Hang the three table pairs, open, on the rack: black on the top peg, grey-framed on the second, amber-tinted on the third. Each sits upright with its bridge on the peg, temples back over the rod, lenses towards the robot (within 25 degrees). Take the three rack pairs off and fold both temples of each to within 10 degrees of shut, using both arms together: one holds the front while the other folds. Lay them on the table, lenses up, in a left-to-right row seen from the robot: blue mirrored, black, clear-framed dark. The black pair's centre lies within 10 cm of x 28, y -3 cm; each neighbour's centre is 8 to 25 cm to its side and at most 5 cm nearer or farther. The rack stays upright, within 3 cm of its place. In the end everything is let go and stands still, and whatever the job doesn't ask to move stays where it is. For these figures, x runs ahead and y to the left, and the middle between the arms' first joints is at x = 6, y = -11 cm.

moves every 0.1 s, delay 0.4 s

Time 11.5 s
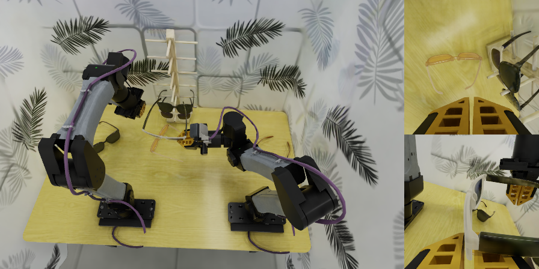C559 R478664345400508505502466594005 L445669377519595522537472588000

R510536507492511489496 L516501487495498498500
R507532506493507492496 L514501487495497498500
R504526504495505494496 L512501487495497499500
R503522502496503495496 L509501488495497499500
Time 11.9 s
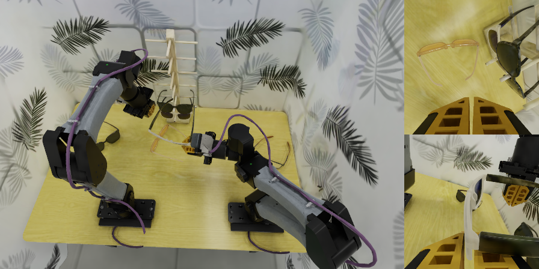C559 R483663341405516525518460590005 L454670377524595518545472585000

R502519501497502496496 L508501488496497500500
R502515501498501497496 L507501488496497500500
R501508501 L507501489496497500500
R500503501 L504500490497497500500
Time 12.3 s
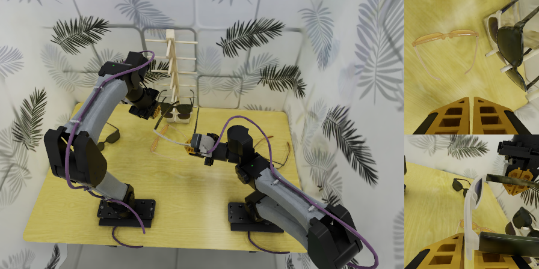C559 R484667342407521530521463590005 L458670375525595517545473585000

L501500492497497500500
L499501493497497501500
L498501493497497501500
R500497500 L498500493498497501500
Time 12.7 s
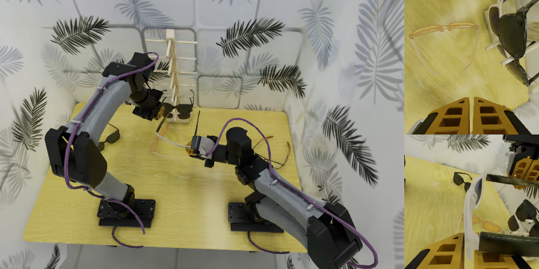C559 R484671343408524531521464591005 L462670374525595516545474585000

R500497500 L498500493498497501500
R500497500 L498501493
R500497500 L498500494
R500497500 L497500495
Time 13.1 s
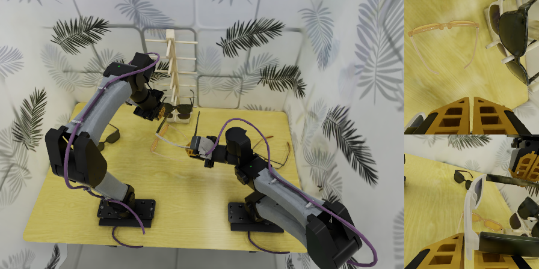C559 R484672343408525530520465591005 L462670374525595516544474586000

R500498500 L497501495
R500498500 L497501496
R500498500 L498502497
R500497500 L499501499
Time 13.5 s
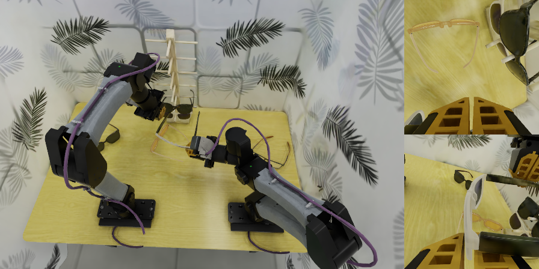C559 R484672343408525530520465591005 L463669373526595516542474587000

R499497500
R499498499
R499498500
hold
